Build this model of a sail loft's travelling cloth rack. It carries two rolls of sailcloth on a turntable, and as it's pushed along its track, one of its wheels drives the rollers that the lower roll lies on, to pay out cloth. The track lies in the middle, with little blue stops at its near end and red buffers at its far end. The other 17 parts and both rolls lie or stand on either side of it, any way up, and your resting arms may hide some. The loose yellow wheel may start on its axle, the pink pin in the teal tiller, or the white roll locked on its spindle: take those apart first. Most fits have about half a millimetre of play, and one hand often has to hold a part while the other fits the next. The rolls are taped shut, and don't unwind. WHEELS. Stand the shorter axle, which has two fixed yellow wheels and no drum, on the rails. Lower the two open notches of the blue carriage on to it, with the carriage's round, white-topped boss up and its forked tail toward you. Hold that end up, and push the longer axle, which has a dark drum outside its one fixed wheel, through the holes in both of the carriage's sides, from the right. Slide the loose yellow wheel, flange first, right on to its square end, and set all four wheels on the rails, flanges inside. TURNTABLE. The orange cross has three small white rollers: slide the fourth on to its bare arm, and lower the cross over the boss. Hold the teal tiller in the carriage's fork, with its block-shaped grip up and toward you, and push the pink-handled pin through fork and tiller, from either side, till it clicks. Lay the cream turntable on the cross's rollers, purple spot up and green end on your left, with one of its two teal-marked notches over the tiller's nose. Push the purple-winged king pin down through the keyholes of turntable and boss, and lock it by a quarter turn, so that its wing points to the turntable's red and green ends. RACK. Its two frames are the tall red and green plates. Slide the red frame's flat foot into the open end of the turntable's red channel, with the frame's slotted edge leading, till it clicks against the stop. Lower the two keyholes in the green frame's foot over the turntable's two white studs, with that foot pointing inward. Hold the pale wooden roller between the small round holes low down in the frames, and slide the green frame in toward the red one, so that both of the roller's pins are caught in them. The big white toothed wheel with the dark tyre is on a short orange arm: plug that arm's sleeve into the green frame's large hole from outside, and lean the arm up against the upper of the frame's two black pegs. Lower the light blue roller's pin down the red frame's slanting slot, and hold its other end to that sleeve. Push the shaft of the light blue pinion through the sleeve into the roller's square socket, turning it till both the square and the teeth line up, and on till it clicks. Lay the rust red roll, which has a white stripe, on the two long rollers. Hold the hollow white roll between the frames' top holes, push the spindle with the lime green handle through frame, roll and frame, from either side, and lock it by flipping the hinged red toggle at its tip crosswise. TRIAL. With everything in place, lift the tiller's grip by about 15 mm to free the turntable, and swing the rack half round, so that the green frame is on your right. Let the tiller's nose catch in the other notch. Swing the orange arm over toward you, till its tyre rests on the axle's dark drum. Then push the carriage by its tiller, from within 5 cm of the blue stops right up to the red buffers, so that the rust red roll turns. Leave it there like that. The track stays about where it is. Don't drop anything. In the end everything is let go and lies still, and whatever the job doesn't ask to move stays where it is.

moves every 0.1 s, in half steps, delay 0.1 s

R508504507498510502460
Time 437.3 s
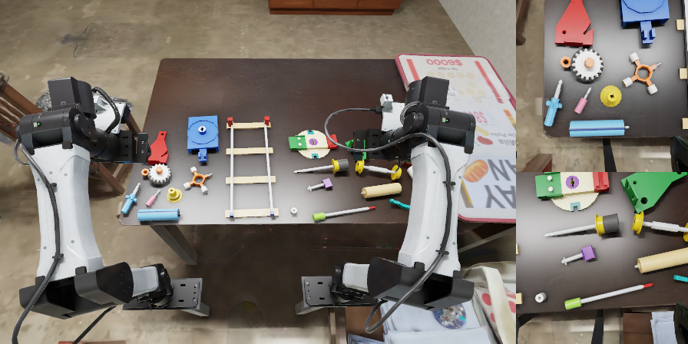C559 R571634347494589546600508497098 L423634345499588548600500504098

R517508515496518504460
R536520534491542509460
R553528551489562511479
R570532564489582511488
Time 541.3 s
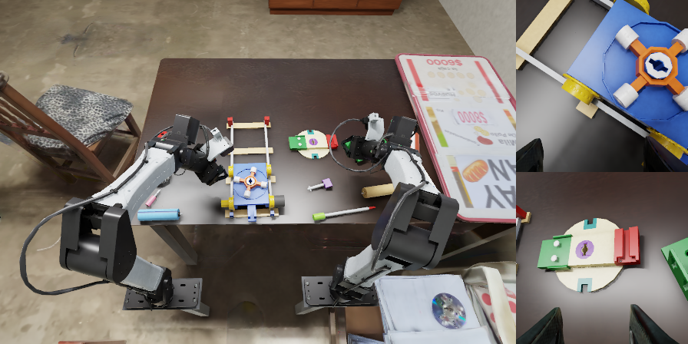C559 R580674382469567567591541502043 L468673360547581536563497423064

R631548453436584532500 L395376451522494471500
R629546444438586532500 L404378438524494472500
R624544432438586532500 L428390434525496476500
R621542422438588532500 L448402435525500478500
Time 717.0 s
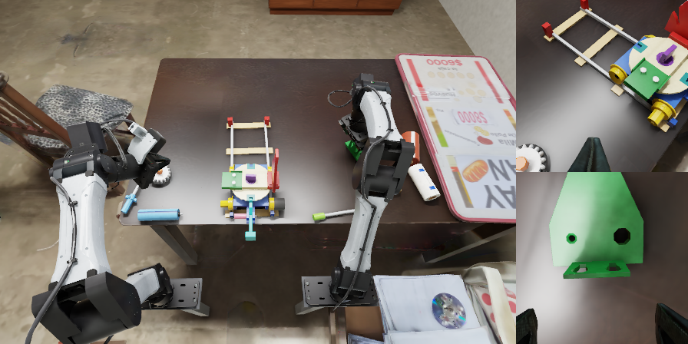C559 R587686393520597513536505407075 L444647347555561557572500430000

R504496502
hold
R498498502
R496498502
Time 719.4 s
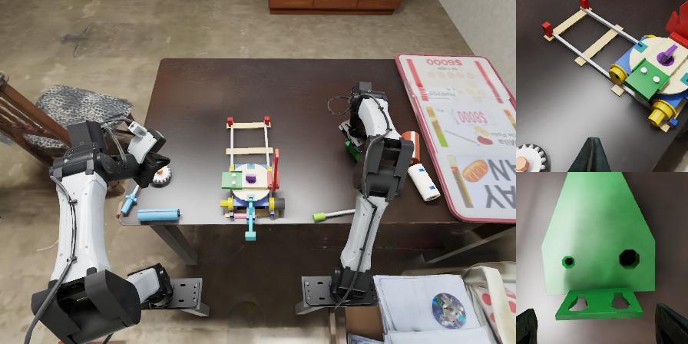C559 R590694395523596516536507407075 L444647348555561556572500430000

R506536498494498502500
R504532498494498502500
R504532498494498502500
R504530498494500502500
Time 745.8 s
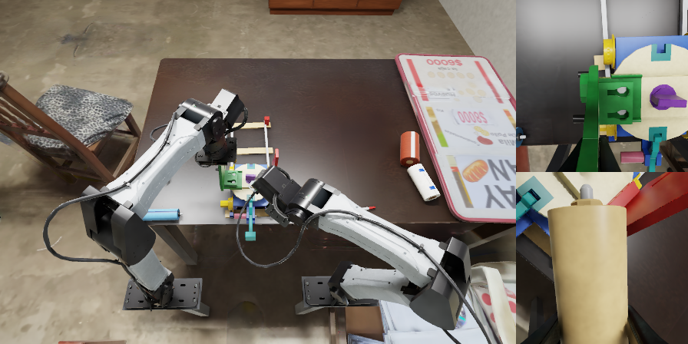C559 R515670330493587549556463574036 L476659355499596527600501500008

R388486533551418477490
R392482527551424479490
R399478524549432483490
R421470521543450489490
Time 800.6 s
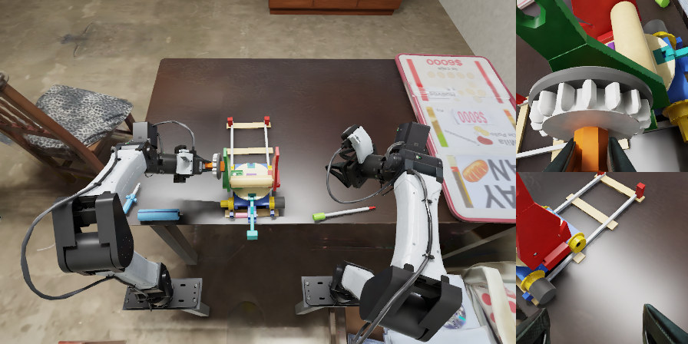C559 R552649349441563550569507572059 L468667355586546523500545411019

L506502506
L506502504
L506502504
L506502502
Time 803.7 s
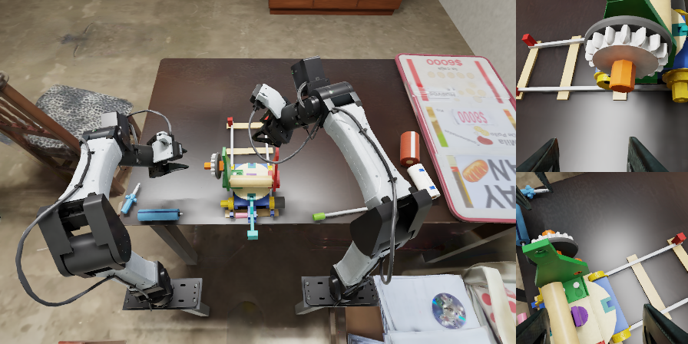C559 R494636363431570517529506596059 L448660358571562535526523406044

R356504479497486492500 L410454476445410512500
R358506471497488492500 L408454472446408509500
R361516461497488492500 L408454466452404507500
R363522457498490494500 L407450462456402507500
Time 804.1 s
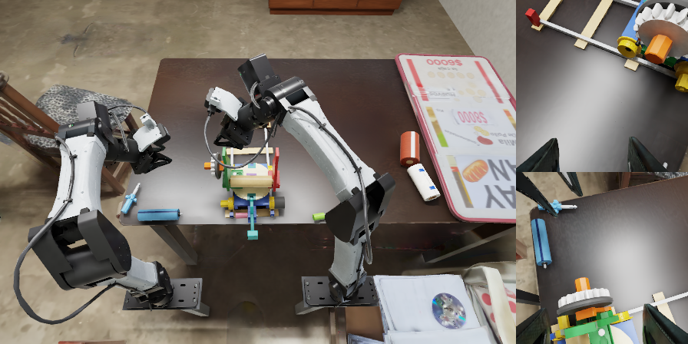C559 R469635357431572508517505598059 L436654357550575543561506421044

R372548466498492494500 L409448454462400506500
R378572478498494496500 L411444450468398506500
R383596493498496498500 L410442444474396506500
R380606504500496502500 L412440440478396505500
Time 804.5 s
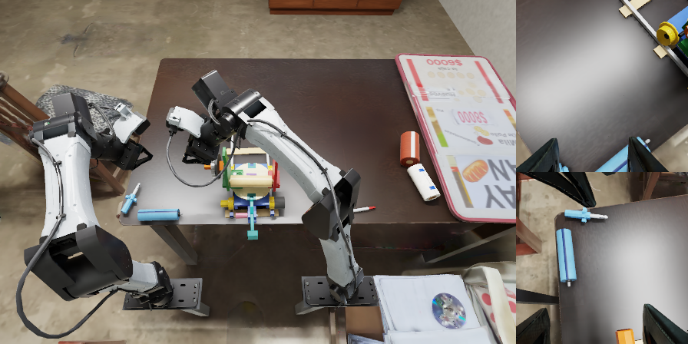C559 R451644348433575499508508599059 L423647353527584548589498455044

R386612503500498504500 L414436435484396505500
R390616497502496504500 L416436433488396505500
R399612490502496506500 L428442433494406504500
R405602488505496508500 L436448436496416504500
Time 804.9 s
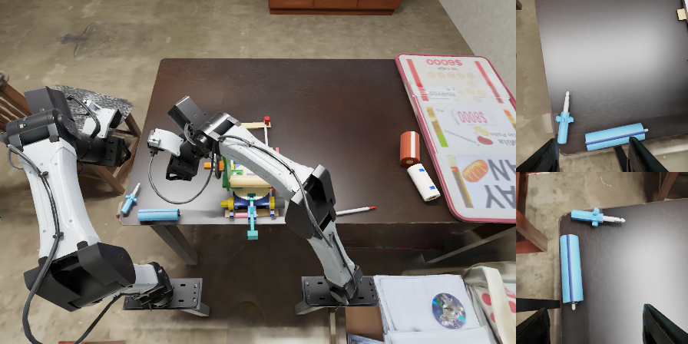C559 R437662345435576494504511599059 L412639347503587548600498498044

R413598484505498508500 L453458447500434504500
R415598481503498508500 L461464458500448504500
R420600475503498508500 L472474468502464506500
R422604471502498506500 L478476475502474506500
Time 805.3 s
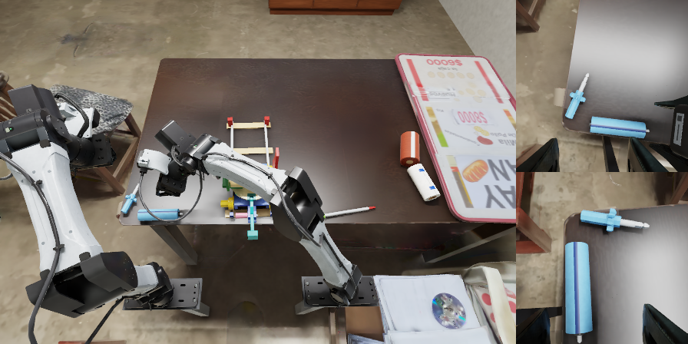C559 R428676339434575490499512599059 L408636342492589546598498521044

R432602468502498506500 L483478479504482506500
R434598468502498506500 L485478481504486506500
R448580477502498506500 L485478483506488508500
R457560487502500506500 L485476485506488508500
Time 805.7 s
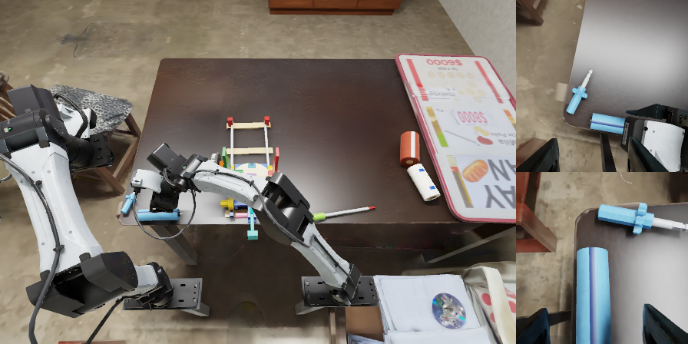C559 R421689332435575487496514599059 L407636342491589545597497525044

R468540496504502506500 L489478487506490508500
R476526502504504506500 L492484493504494506500
R480526503504504504500 L494494496
R482526501 L496502500
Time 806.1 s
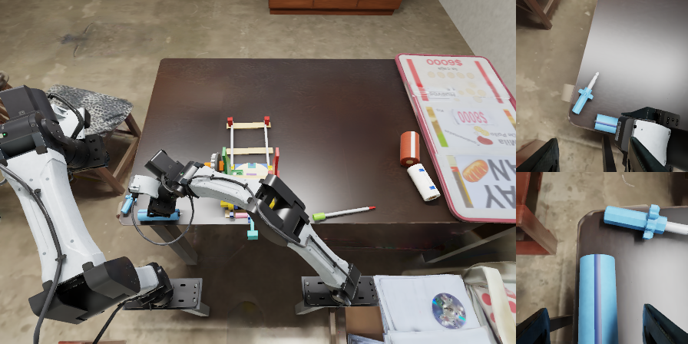C559 R419691332434574487495513599059 L406633340486587547596500529044

R482524501 L498504502
R482524501 L500504502
R486524499 L500504502
R492520499 L500504502
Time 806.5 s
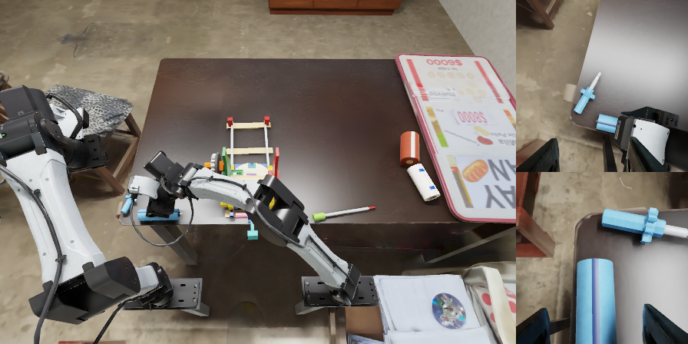C559 R417693332433573489496512599059 L405633340486587547596500529044

R496510502 L500502502
L500504502
L500502502
L500504502
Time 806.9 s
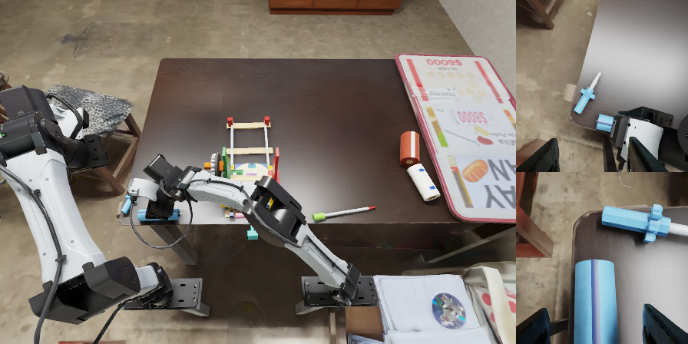C559 R417694332433573489497511599059 L405633340486587547596500529044

hold
R494510498500500498500
R486520497502500494500
R476532496503500492500
R470528494503500492500
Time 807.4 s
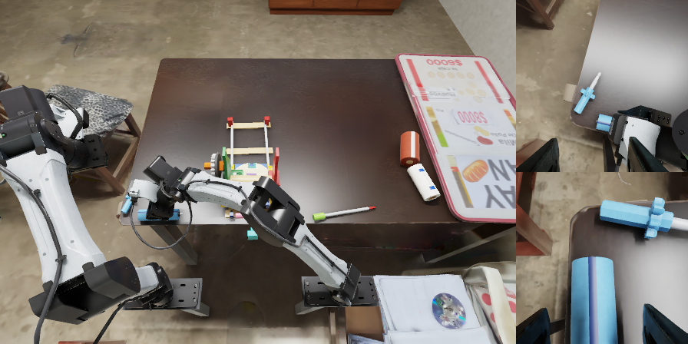C559 R415699332434575490497511599059 L405633340486587547596500529044

R473518490503500492500
R481510491501500490500
R488506495499500490500
R492504497497500490500
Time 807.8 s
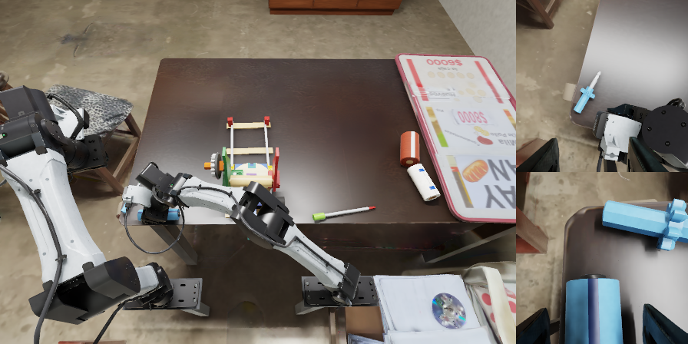C559 R410703331436576491497509600059 L405633340486587547596500529044

R498508496497500490500
R502506494497500490500
R501506490497500492500
R497506490497500492500
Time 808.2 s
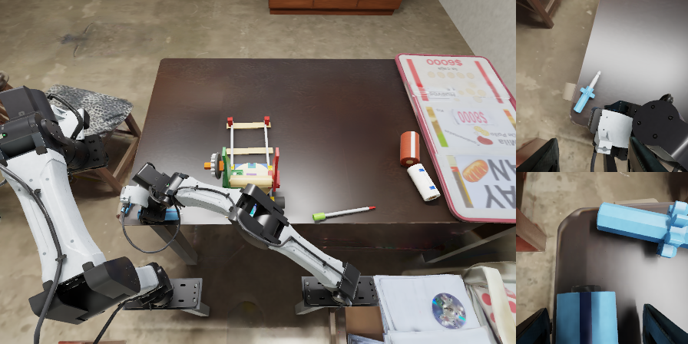C559 R410705332438578491498510600059 L405633340486587547596500529044

R495502490497500492500
R497498492498500494500
R503496492498500494500
R506494494498500494500
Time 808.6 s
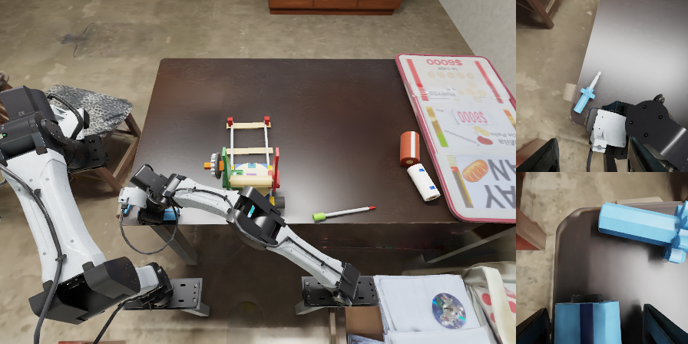C559 R408706331439579491498510599059 L405633340486587547596500529044

R506494494
R504492494
R504494494
R502496496
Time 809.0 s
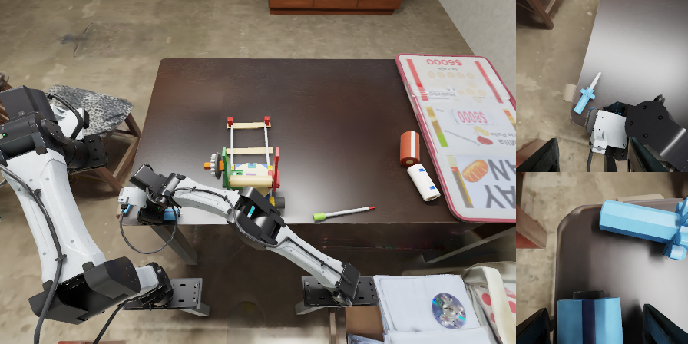C559 R409705331440579491498510599059 L405633340486587547596500529044

R502500496
hold
hold
hold
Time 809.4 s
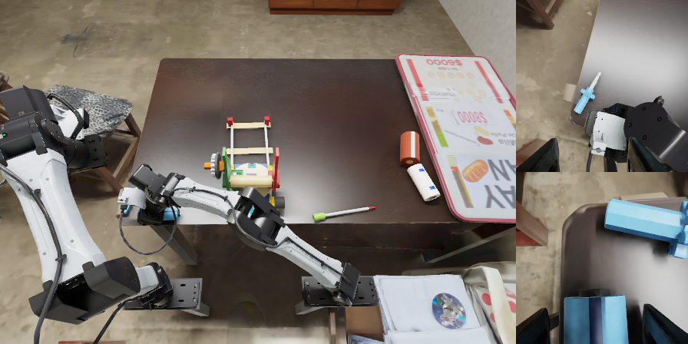C559 R409705330441580490498511599059 L405633340486587547596500529044

hold
R498500500500500502460
R498500500500500502460
R498500500500500502460
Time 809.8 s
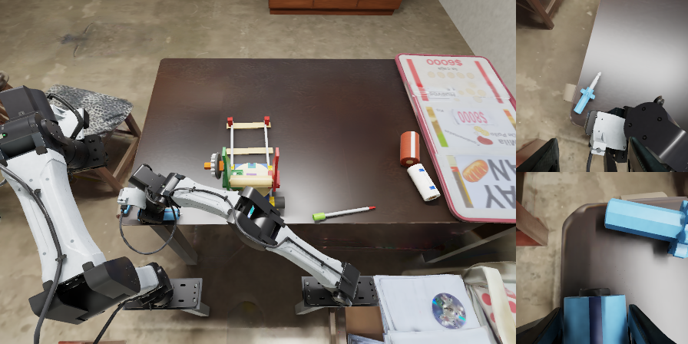C559 R409705331441580490498511599036 L405633340486587547596500529044

R500500500500500500465
R500500500500498500465
R500500500500498500465
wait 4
R500484498500500504490
R500466498502500506490
R502438502503500512490
R506408506505502518490
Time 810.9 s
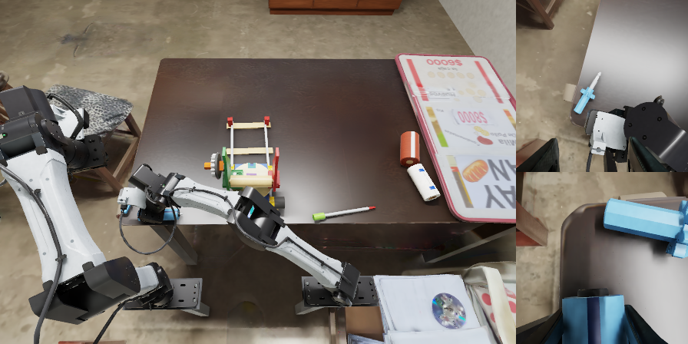C559 R409705331441580490498511599036 L405633340486587547596500529044

R521374515505506518490
R532338524505512520490
R546302535503520520490
R571286546499526518490
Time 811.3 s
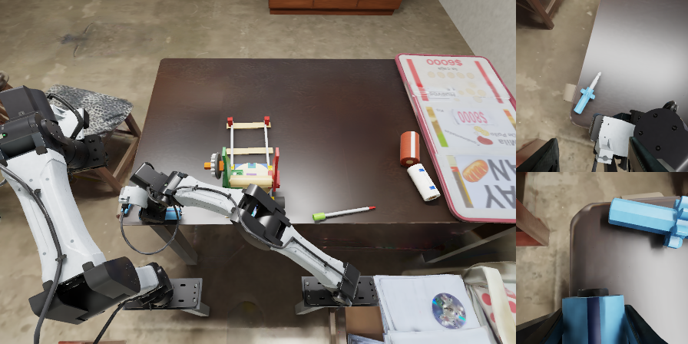C559 R413696331439579492500511599036 L405633340486587547596500529044

R595292548497532512490 L492514506500504498500
R611312543492534506490 L485530511498510498500
R624336528490534503490 L465572518500520496500
R629352516490534499490 L454602527502532494500
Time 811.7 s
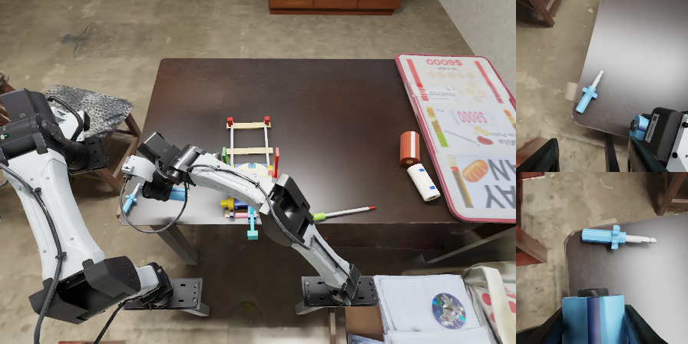C559 R425669339434575499514513598036 L403638340487588545596501528044

R639362505490534497490 L450626527507544492500
R640362501490534499490 L450628529518552493500
R650368492490536499490 L455628519528556494500
R655374486490536499490 L461626511536556498500
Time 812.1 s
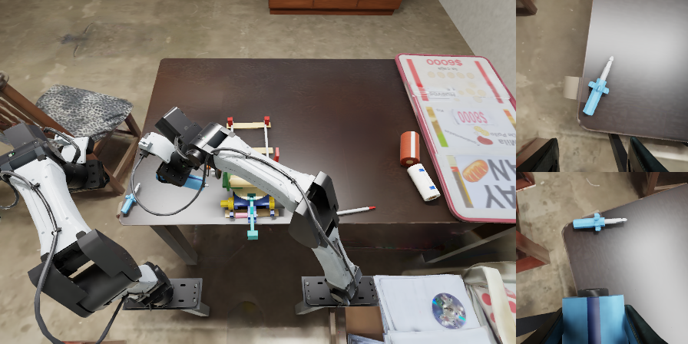C559 R442651340435576505528518594036 L394664338500591542599494513044

R659384476490536499490 L476622498546556501500
R660392468490536499490 L485620489552556505500
R666404459490536499490 L501602482557552510500
R667412451490538499490 L509584483557546514500
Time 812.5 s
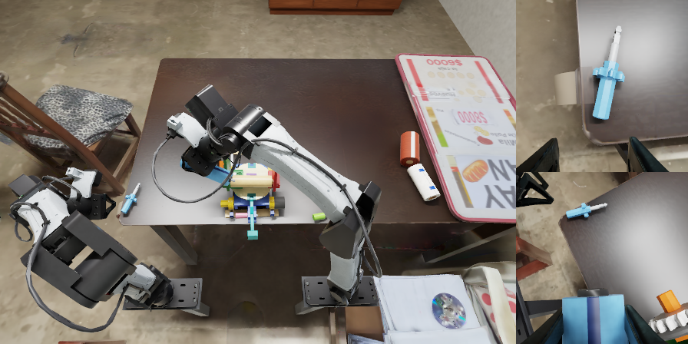C559 R463634338437577511543522588036 L391689330513584553599489493044

R667430453490536499490 L512546495551538517500
R663444455490536499490 L510518507545530515500
R658480488494528498490 L505494518535522512500
R649508514498522498490 L507486518526514504500
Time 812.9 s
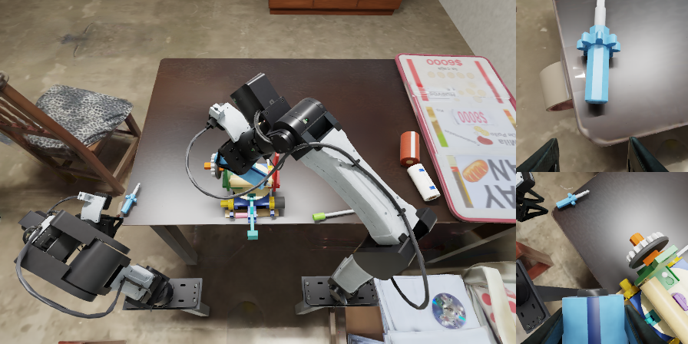C559 R486624334439577519557525578036 L392697327515575564598499478044

R641534541504514500490 L509486515518510497500
R629542548510504503490 L513488509514506493500
R623540542518496507490 L514490507511504491500
R617528541529490512490 L514488507511502491500
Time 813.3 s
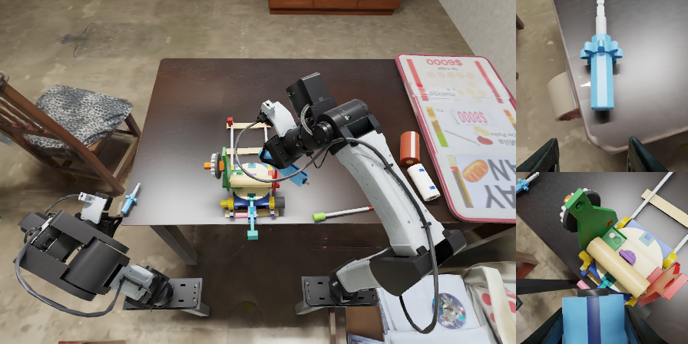C559 R511636344446581523569526567036 L391697328515573567597503475044

R614518531539488516490 L514490505509502491500
R610516523543488515490 L512494503505502492500
R609518511547488513490 L510496501502500494500
R607518505551490511490 L508500499
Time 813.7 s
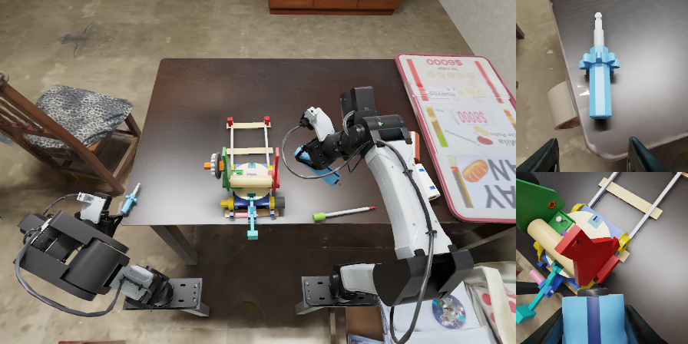C559 R534645350445577532571523566036 L392695329517569570597502474044

R592514496551490507490 L506502498
R576508491550490505490 L506502498
R543494489546488503490 L506502498
R521488489540488501490 L504502498
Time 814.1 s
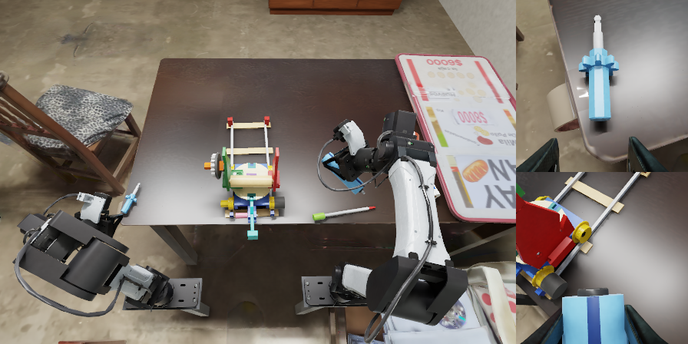C559 R552652350445570545574516566036 L392695329517569570597502474044

R499480492532486500490 L504502498
R492476493524488500490 L504502498
R490478493520492503490
R491480491516494503490
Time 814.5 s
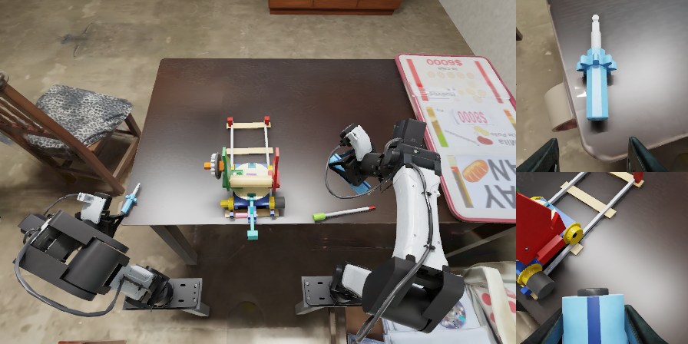C559 R553652350444568547571510570036 L393695329518569570597501474044

R491480491516494503490
R491482489514496503490
R491484491512496503490
R494488494508498501490
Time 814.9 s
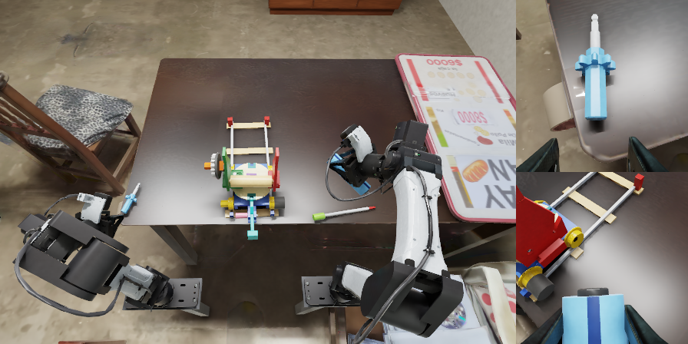C559 R552650349442565550570507571036 L393695329518569570597501475044

R498496498
hold
hold
hold
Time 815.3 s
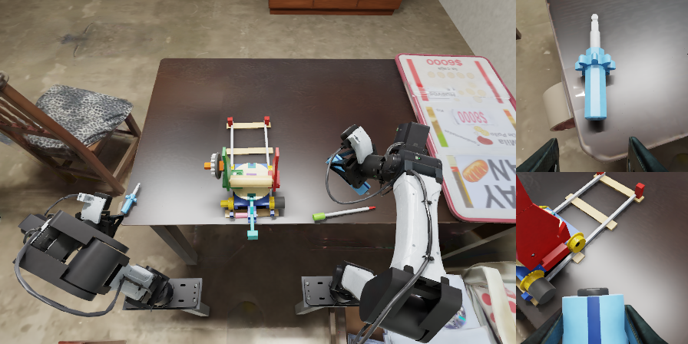C559 R552649349442563551569506572036 L393695329518569570597500475044

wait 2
L503508510498502500500
L507518520494502498500
L510528531492500499500
L506534536492500499500
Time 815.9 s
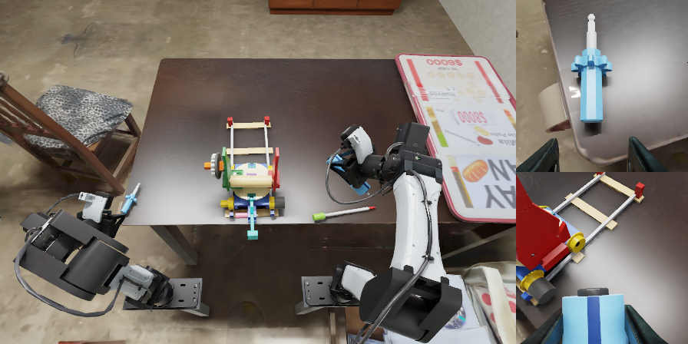C559 R552649349442563551569506572036 L395697331521571568596497474044

L496532534494498502500
L486526531498496506500
L486520527501496508500
L486518525503498508500
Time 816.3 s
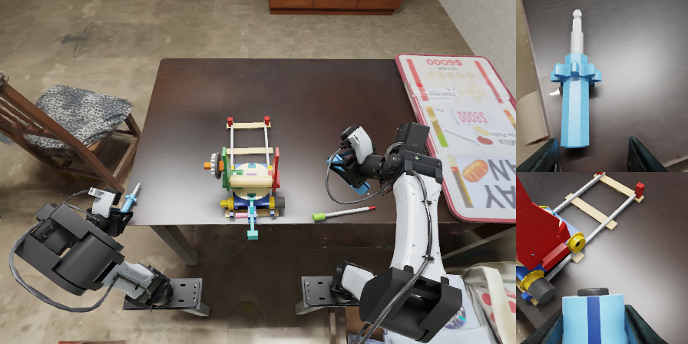C559 R552649349442563551569506572036 L397701334522573565596494474044

L486516525503498508500
L485512521503500508500
L487512519503500508500
L489514521502500506500
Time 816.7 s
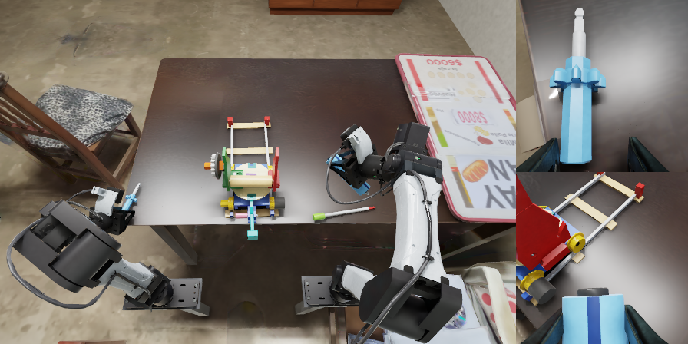C559 R552649349442563551569506572036 L397703336521573565597494475044

L491514521502500506500
L491510517502500506500
L489506515505500508500
L487504513505500508500
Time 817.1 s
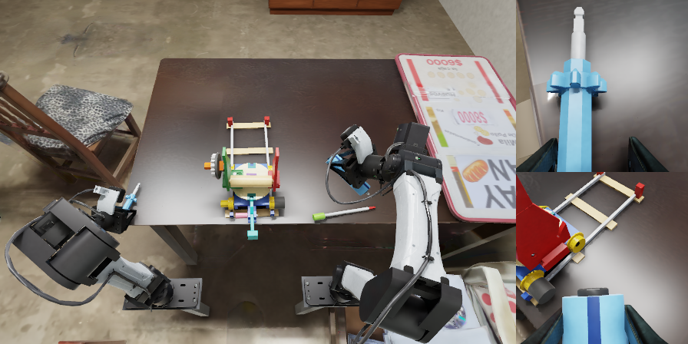C559 R552649349442563551569506572036 L397704337521573565597493476044

L487504511505502508500
L489502511505502508500
L491502511502502506500
L493500508
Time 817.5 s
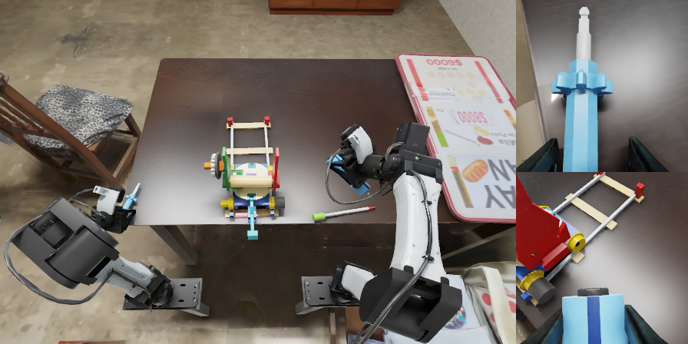C559 R552649349442563551569506572036 L397705338520573566597496476044

L494500504
L494498502
L496496502
L496496502
